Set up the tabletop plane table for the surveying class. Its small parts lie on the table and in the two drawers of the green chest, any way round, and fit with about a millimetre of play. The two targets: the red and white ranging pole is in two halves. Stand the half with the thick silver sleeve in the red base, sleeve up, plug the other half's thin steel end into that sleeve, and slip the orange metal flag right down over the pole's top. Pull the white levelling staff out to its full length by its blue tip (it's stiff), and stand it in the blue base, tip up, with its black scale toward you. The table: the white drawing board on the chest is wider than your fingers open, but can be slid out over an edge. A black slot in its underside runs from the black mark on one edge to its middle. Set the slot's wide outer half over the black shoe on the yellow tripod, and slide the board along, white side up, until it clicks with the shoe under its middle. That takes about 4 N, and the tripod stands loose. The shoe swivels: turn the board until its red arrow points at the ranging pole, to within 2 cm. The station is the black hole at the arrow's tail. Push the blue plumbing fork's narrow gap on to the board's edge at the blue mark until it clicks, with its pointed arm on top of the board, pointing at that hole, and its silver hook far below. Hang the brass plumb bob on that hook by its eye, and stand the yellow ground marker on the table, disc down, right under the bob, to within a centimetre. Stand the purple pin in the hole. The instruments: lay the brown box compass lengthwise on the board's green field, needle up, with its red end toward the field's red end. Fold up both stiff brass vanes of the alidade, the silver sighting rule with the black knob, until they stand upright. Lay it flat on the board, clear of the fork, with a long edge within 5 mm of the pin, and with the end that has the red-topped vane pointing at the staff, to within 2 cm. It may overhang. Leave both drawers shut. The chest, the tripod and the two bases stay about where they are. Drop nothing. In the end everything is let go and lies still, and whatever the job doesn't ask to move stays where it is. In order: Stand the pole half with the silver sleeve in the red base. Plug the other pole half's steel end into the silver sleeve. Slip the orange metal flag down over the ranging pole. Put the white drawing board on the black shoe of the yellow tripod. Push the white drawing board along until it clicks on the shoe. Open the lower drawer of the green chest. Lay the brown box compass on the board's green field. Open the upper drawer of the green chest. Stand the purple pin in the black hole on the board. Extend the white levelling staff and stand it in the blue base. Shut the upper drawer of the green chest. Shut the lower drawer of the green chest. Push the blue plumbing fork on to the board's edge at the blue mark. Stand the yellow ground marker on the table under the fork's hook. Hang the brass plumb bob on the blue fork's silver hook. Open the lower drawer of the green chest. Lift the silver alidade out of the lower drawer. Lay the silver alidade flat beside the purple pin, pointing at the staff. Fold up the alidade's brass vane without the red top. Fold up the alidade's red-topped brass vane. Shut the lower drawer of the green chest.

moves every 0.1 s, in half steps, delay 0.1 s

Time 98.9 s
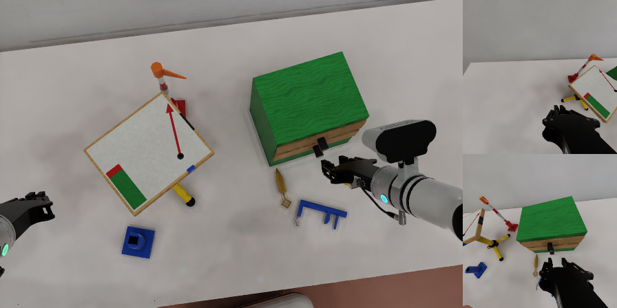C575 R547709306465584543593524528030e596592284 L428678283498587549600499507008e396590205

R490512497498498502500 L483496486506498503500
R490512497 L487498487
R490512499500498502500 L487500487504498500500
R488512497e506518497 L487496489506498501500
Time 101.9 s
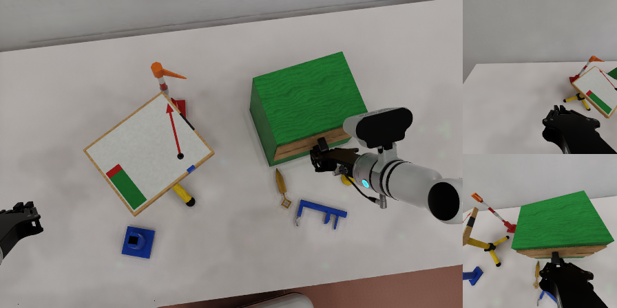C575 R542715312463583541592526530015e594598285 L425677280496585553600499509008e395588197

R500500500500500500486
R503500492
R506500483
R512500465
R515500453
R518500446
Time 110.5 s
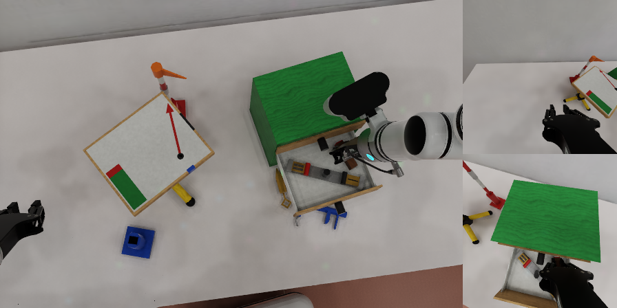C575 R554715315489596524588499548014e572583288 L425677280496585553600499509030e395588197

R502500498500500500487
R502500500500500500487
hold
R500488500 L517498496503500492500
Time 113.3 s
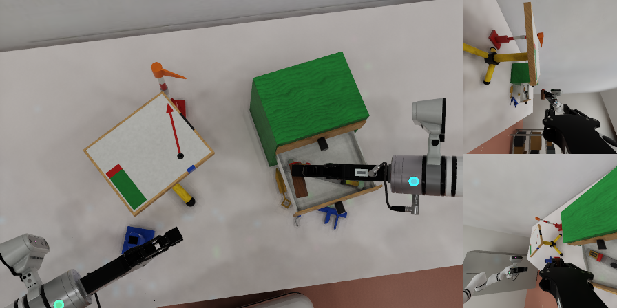C575 R525682295408538512539590518014e624613258 L485673269587505550506400500031e404622206

R442480474490498523490 L518498500499506486500
R442480476490498521490 L514498497501504492500e517528490
R438478478490498523490 L506496501e508518479
R436478475489498525490 L500506496
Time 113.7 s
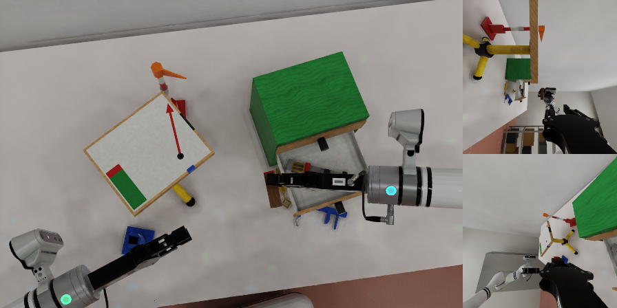C575 R513679290403523508524596511014e620621258 L487672269588499547500400500031e407626206

R436480475490498523490 L500504498
R440482478492498519490
R448482481492496515490
R457486484495498514490 Le503508486
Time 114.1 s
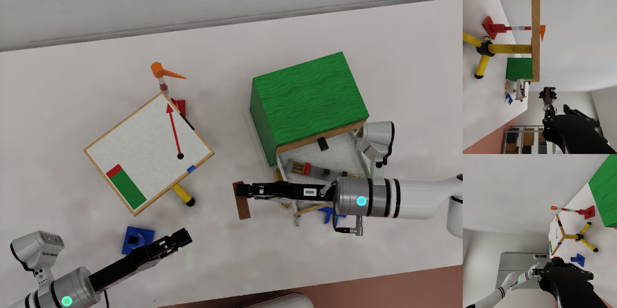C575 R501675285401511505511599505014e614630258 L487672269588500547500400500031e407627204

R471492489497498510490 Le504510484
R477494492495498508490e483512506 L502504496
R481494494495500506490
R481492492497500506490
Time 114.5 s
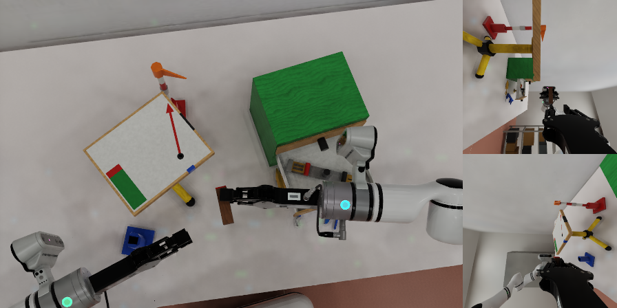C575 R496674283400505504505600503014e611633258 L487672269588500547500400500031e407628203

R483494492497498506490
R484496494497498506490
R484496494
R485494492498500504490
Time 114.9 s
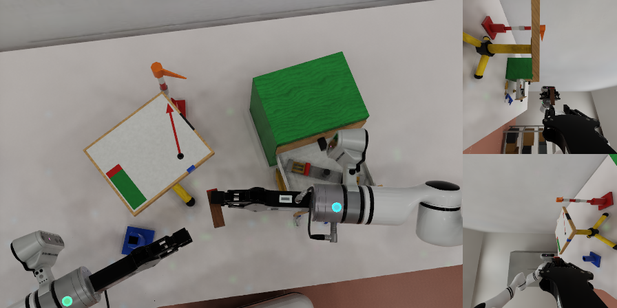C575 R493673282400502503502600501014e608635259 L487672269588500547500400500031e407628203

R488496495498500504490
R492496497
hold
hold
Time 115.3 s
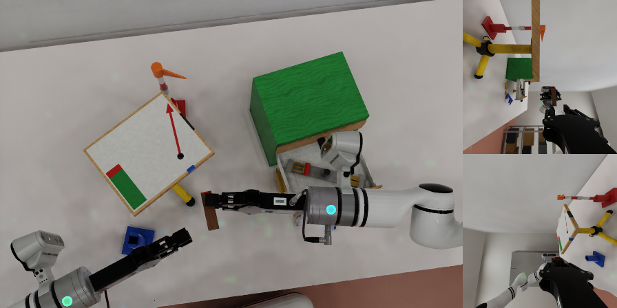C575 R492673281400501503501600501014e608636258 L487672269588500547500400500031e407628203

hold
R504500504492506503490
R509502509483510504490
R517502512475516507490
R521502514469520509490
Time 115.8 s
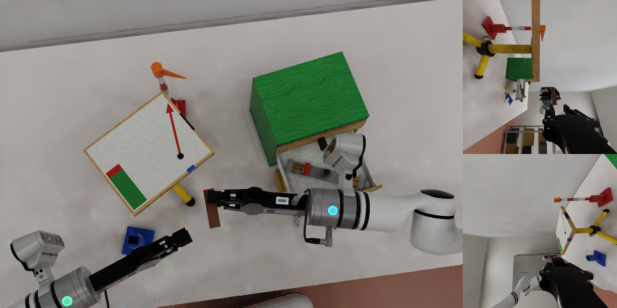C575 R494673283400498510497599490014e608638255 L487672269588500547500400500031e407628203

R520504516467522511490
R520504516469520513490
R520502516468520515490
R522502516468520515490
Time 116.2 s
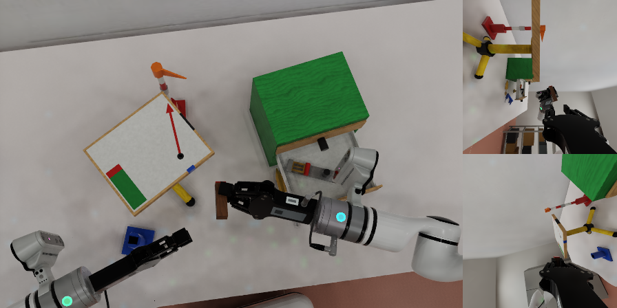C575 R498674286403494525486594469014e610641247 L487672269588500547500400500031e407628203

R522504516468520515490 L507498507490498497500
R520502516470520517490 L515498514483496494500
R521500514470520519490 L524494519475496491500
R523502514472518519490 L530492525469494491500
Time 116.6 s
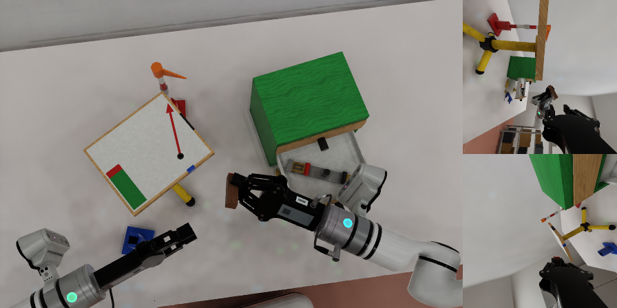C575 R502674290409490540470582452014e610644240 L490672271587502549496401512031e407627203

R522502516472518521490 L531490527469492489500e494494495
R520504516472518521490 L532494525469492489500e498496496
R521504514471518523490 L532496523469492489500
R521504514473518523490 L534492526469492489500
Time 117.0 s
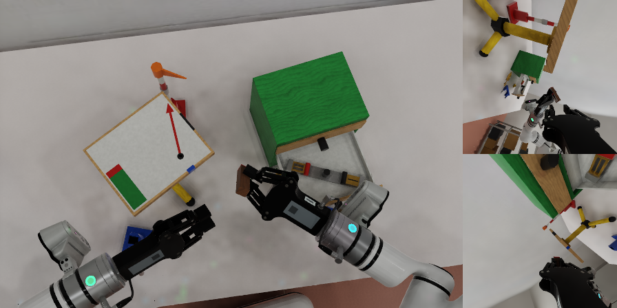C575 R507675293417486553452565441014e607647233 L497671277584507553486407535031e406626203

R521506514475518524490 L532492525469490489500
R521504514475516526490 L534492526469490487500
R521504514475516526490e482512484 L531492527469490487500
R523504514477516528490 L536490526469490485500
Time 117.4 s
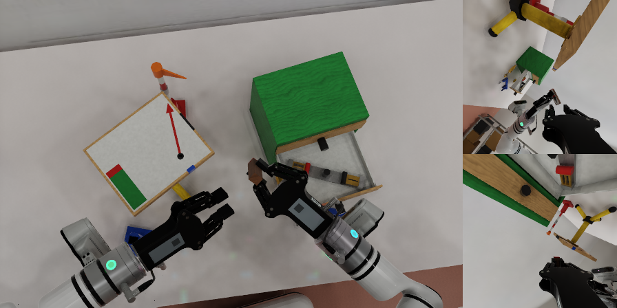C575 R511675297427483566435544438014e603650228 L503670283581513557475420554031e406627205

R523504514477516528490 L536490526469490485500
R519504514479516526490 L534490524471490487500
R511502507488510517490 L523490514483494492500
R510502505490508515490 L519494508485494490500
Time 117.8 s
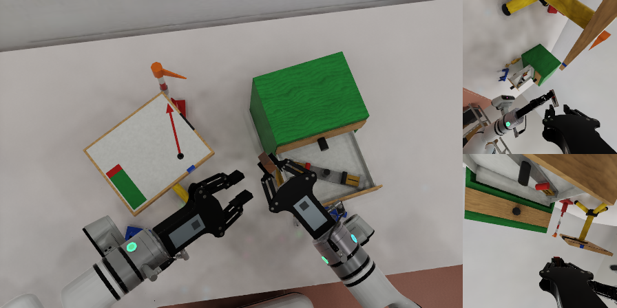C575 R514676299436480575423523440014e599652225 L509668287578517560464433565031e408629206

R511502507490508517490 L517496512485494490500
R509502507490508515490 L519494510485494490500
R510502505493506511490 L517494510489496493500
R508500503495504508490 L514496503492498495500
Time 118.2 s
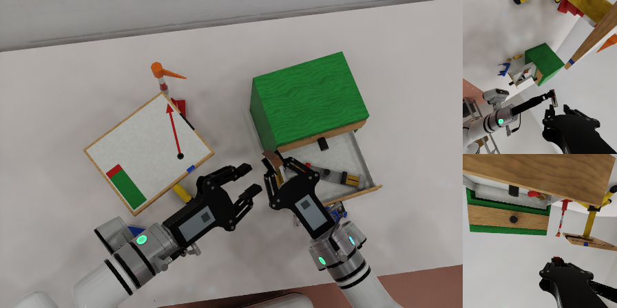C575 R516676301442479579418510443014e596654223 L511668290576519562458442570031e410631206

R508502503495504508490 L512496505492498495500
R508500505495506510490 L511494507490496495500
R508502505495506510490 L513494507488496495500
R508502505495504510490e495502508 L514496503490496495500
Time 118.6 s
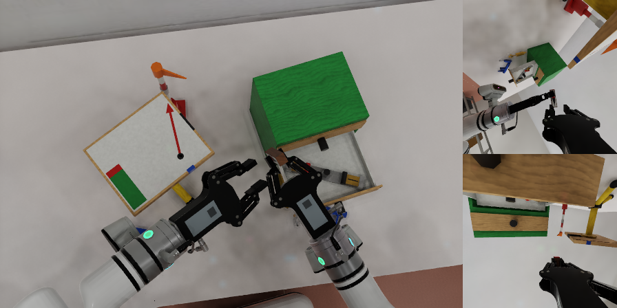C575 R518676301446478581416503445014e595654223 L513668292575521562454448572031e412633206

R506500503e499500510 L508498501
L504498496
L502496498
L502496498
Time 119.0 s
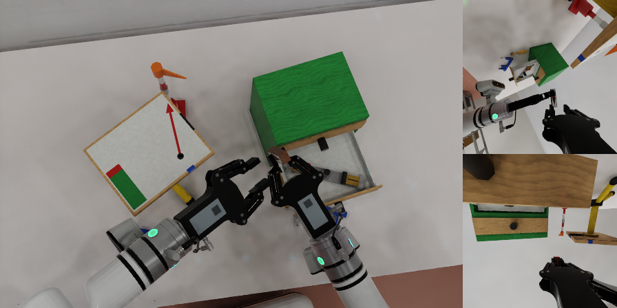C575 R518677302447479582416501446014e595654223 L514668292575522563453450573031e413635205

L502496498
hold
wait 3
R495500493503494494490 L482494484500504502500
R489500485505486488490 L463486468500508504500
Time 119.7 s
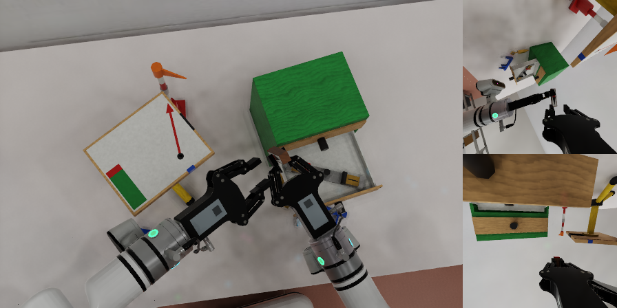C575 R518676301446478581416502445014e596654224 L513667290576522562454451574031e410631205

R488504481505482486490 L446482462499512508500
R488504481506480484490 L442482460499512510500
R488502481507480487490 L441480464501512510500
R490502481507480487490 L441478464501514510500
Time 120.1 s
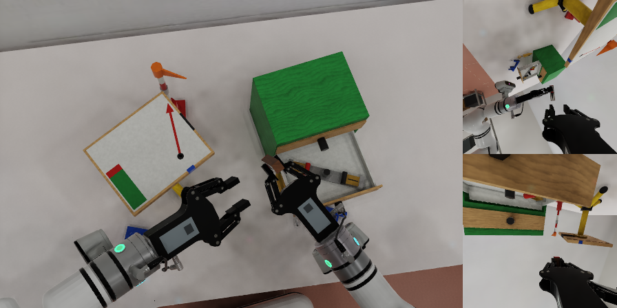C575 R515676297434480572425512435014e602651228 L504663281580526555462451578031e401614208

R488502481508480485490 L439474468501516512500
R488502481507482487490 L441472472501516512500
R486502476509478487490 L440468476503522514500
R485504474512474483490 L438468480502528518500
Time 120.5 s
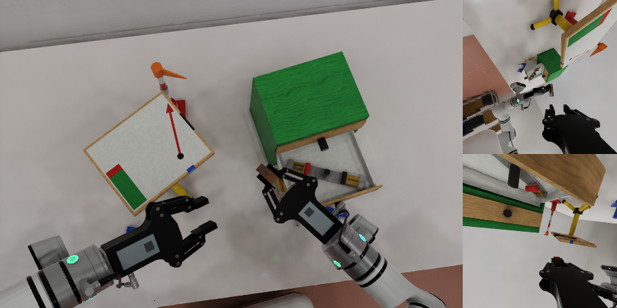C575 R512676293423483561437523426014e607648233 L492658273584532544475451584031e397593212

R491502485509482487490 L456474494505522515500
R490502481509482489490 L476480504505524513500
R483502472511474487490 L484488500499530514500e515470530
R483502472516470486490 L507496515500534516500e519490548
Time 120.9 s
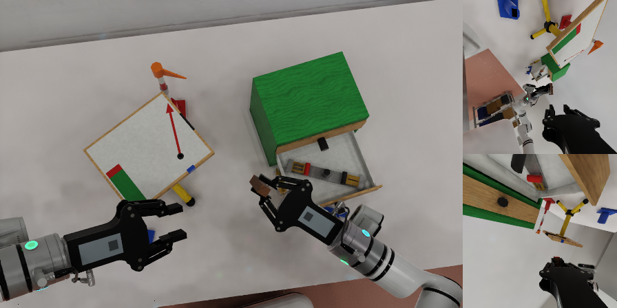C575 R510677288413487547452534419014e610644240 L486654273587540528495451587031e400581220

R483502472516470484490 L527516515500536516500
R488502479511478487490 L547526515501532510500
R493502487509486493490 L553526512501524506500
R495504491505490494490 L548526503498518504500
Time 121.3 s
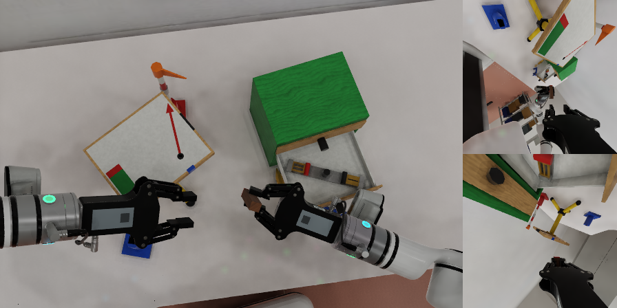C575 R507676284405490531468544416014e612640247 L492659276587548510517451586031e405582231

R497502494504492496490 L536522504498514504500e515534528
R498502496 L522512502500508502500e503532508
R498502498 L512516497500506502500
L512518501500504502500
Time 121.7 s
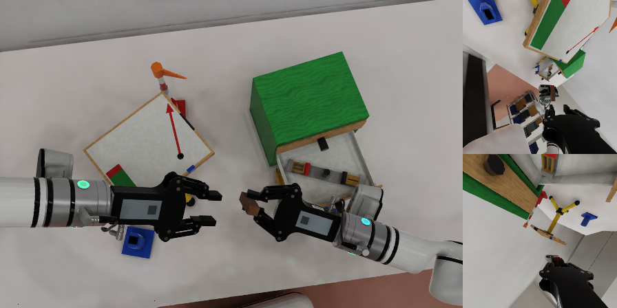C575 R507676283404491528471546416014e612639249 L497662277587550504523453585031e408587236

L516512504500506502500
L514510501
L512508501500504502500e498528500
L510510501e496532498
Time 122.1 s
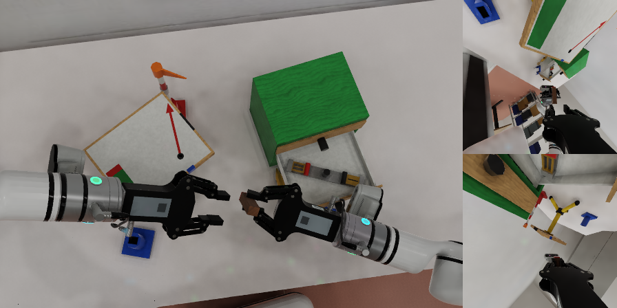C575 R507677283404491528472546416014e611639249 L501663278587550501526453584031e409589238

L506518499500504502500
L508512501
L506504501
hold
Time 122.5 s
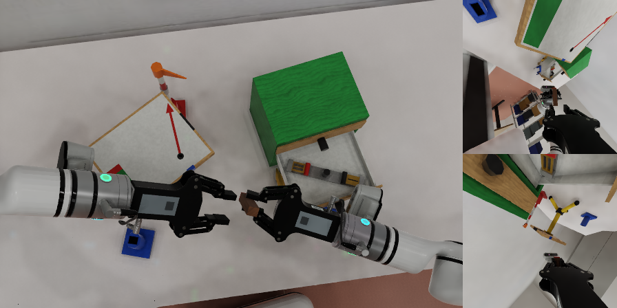C575 R506677283404491527472546416014e611639249 L502665277586550500528453584031e410593239

hold
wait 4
L494500503505506507500
L489498507509512511500
L484494514514516518500
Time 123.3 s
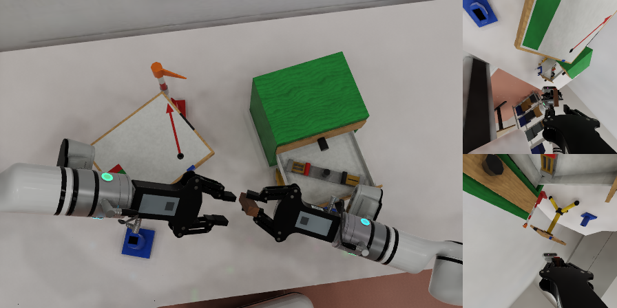C575 R506677283404491527472546416014e612639249 L501666278584554498533452581031e411591240

L482498516518520522500
R496500504505498492490 L482494518518524522500e518482518
R489500509510496485490 L480494516516524520500e518488518
R484496514516494480490 L481500512516526520500
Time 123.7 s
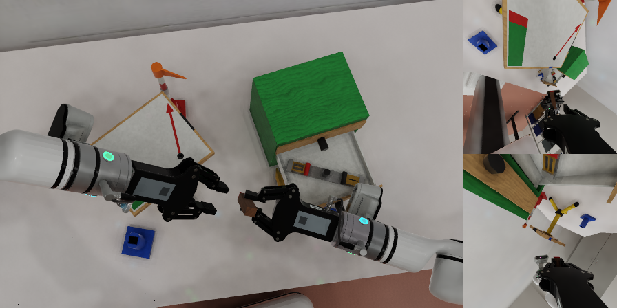C575 R505677283403495526475550417014e613637251 L497665282574567493552450569031e415585244

R480498518519492474490 L482498514516526520500
R478498518519490472490 L484496516516528520500
R480498518521488472490 L482496514514528522500
R480498518521486474490 L485496512512528519500e536496526
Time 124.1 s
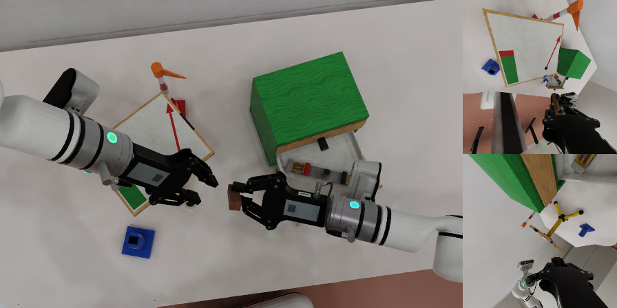C575 R500677286403511519492565424014e615629258 L492665285561578488571453552031e422582249

R478496518521486474490 L485496512510530519500e536502524
R478496518521484474490 L481500510508530519500
R478496518521484476490 L485496512508530517500
R478496520521482476490 L489496511507524515500
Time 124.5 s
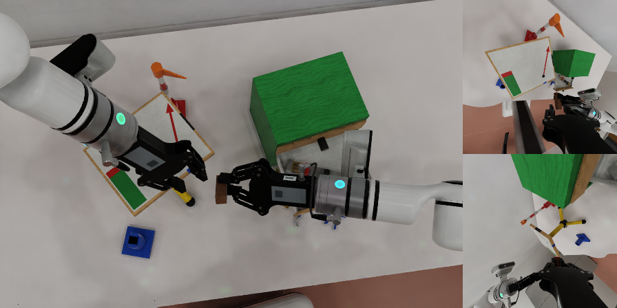C575 R496678290404527512513575435014e613620267 L488664288547587483586460531031e430581254

R476494516518482478490 L493500507505520513500
R485496509514488485490 L498500502503512506500
R489496505511490489490
R491502505509488487490
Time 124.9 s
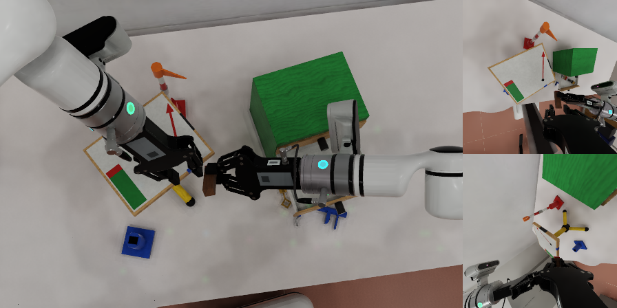C575 R493677293408538506528578444014e608612275 L487664289540590481591464523031e435580256

R487496509511488489490 Le496512500
R489498511511490491490 Le496512500
R491500509509490489490 L496504496
R491500509509490489490
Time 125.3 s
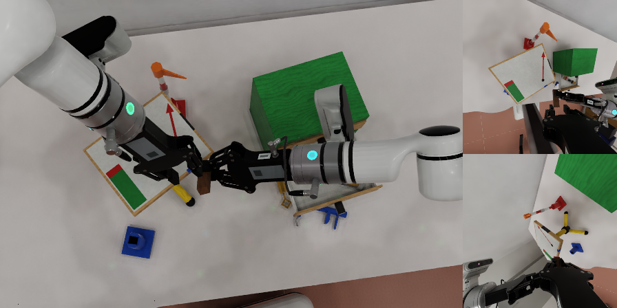C575 R490677294410544502538579451014e604606279 L487665289540590481591465523031e434581256

R491496509509492493490 L504496500
R498500504504496496490 L502496500
hold
hold
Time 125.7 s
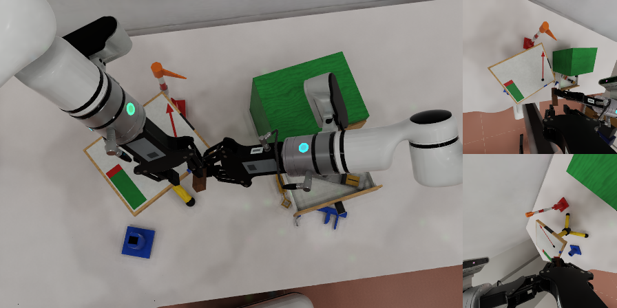C575 R489677295412547500542579456014e601603282 L487664289540590481591464523031e434581256

hold
hold
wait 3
R504500500498508504490 L504498502500492496500
R510500503493516507490 L508498503501482494500
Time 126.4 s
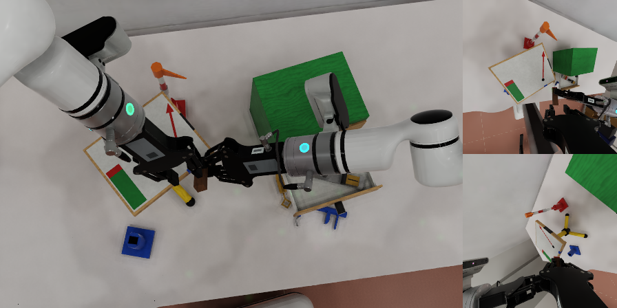C575 R489676296411546502540580456014e603605280 L487664289541589481590464525031e432581255

R520504500487526511490 L510494505503472490500
R524504502485532512490 L511492507505466486500
R526508499480534516490 L509492509506462484500
R526508499480534518490 L509492509506462484500
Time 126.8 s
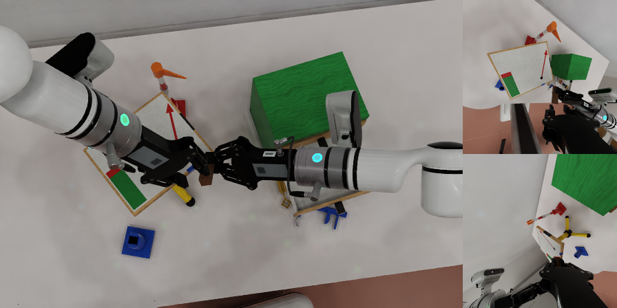C575 R493676297409538517523579443014e612616269 L491663289551586494579456543031e423579249

R524508496480532520490 L511492507504464482500
R522506496480532520490 L511494507502466482500
R522504500482530522490 L512496505500466482500
R522502500483530524490 L514496505500466480500
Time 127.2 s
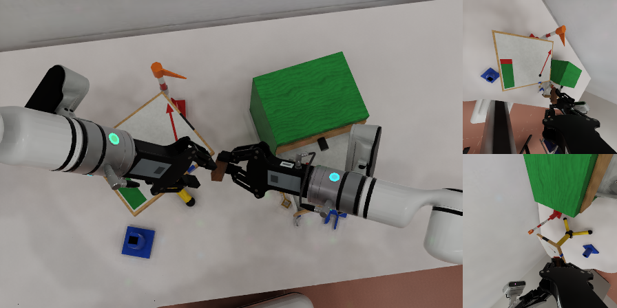C575 R498677297410529533498572431014e617630251 L494662290562578509559446560031e413579241

R524500504485530525490 L514500505500466478500
R522500502483528526490 L514502503498466478500
R524500504485528527490 L516502502498468478500
R523500506485528527490 L518502504498468478500
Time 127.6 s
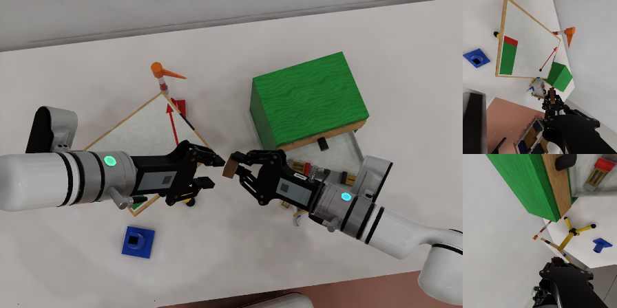C575 R503677298414517548472563427014e616639235 L498662290570568524534439572031e407582234

R522500504485526529490 L518504502496468476500
R522500504487524531490 L518506502495470473500
R523500506489524531490 L522508500495472471500
R523498506489524531490 L524508500495472471500
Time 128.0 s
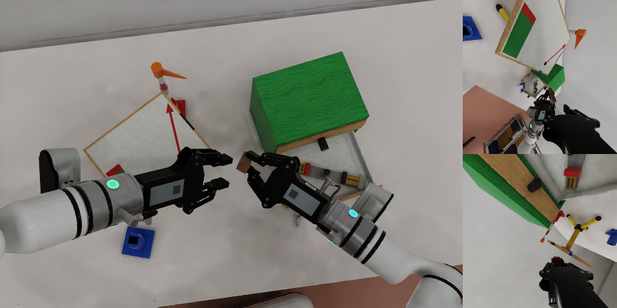C575 R508677300421505561448547429014e612645225 L502662291574555538507437577031e403591229

R521498506489522531490 L526510499493474469500
R521500506491522533490 L526510503493474469500
R523500506491520533490 L526514501493474469500
R522498504493518531490e465520492 L530512499495478469500
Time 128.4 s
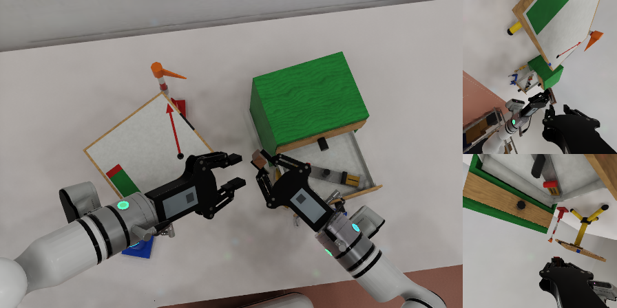C575 R513677300431493572429528435014e605649220 L507664291576540551479441578031e403608221

R514496503496512520490 L520510498496486479500
R508498505496510516490 L514510501496490481500
R512496505498510520490 L511508507498488482500
R512500501498508518490 L516514498494490483500
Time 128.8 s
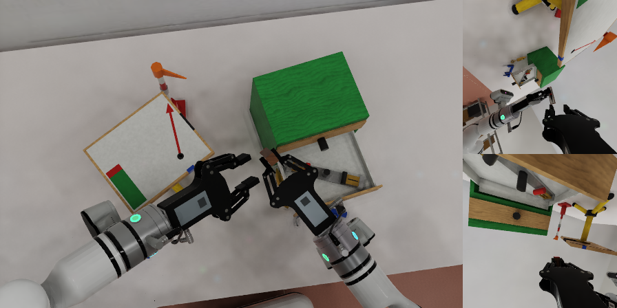C575 R516677301439485578421515441014e600652219 L510665292576530557464447577031e406624212

R508498503498508516490 L518508500496492483500
R508498503496508516490 L514506503497490486500
R506498503496508516490 L514510499497490486500
R510498503499506514490 L512506503497492486500
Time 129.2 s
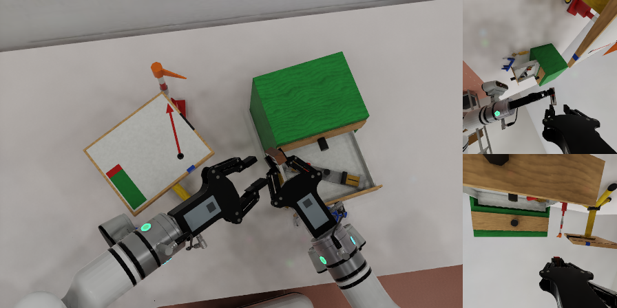C575 R518677302445480581417505445014e596654219 L513666292576523561454452575031e412633205

R504500500499504508490e491504509 L508506501497496492500
L504502500
hold
hold
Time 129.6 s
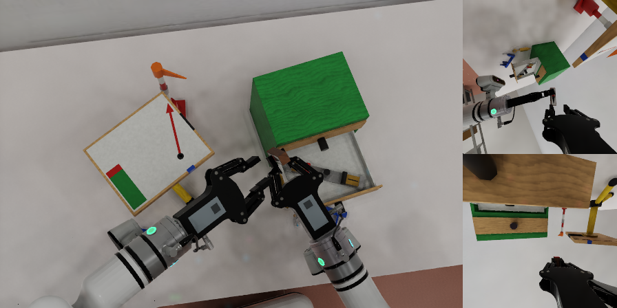C575 R518677302447479582416502446014e594654220 L514667292575521562451455575031e415637202

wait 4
L491500493500508504500
L481500486499514508500
L464500480498522516500
L456500475498528520500
